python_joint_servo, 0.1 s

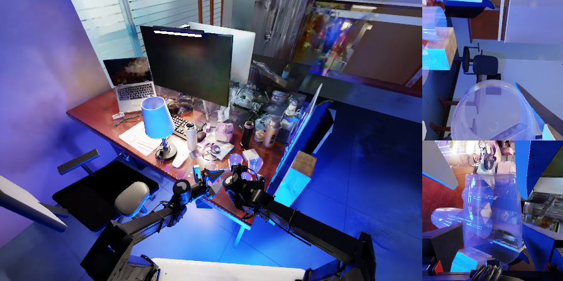R joints 54 91 76 -26 44 122, 349 -24 214, 87 4 -50, 50 0 87, 74. L joints -27 82 35 49 28 -91, 333 36 209, 57 -82 1, 2 2 100, 87. Camera -52 56 846, 69 4 -73, 6 -100 0
right.servo_j([0.941, 1.595, 1.334, -0.457, 0.767, 2.130])
right.gripper.move(0.074)
left.servo_j([-0.477, 1.438, 0.603, 0.850, 0.482, -1.580])
left.gripper.move(0.087)

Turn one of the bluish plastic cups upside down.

right.gripper.move(0.050)
left.servo_j([-0.487, 1.462, 0.631, 0.866, 0.465, -1.583])
left.gripper.move(0.088)
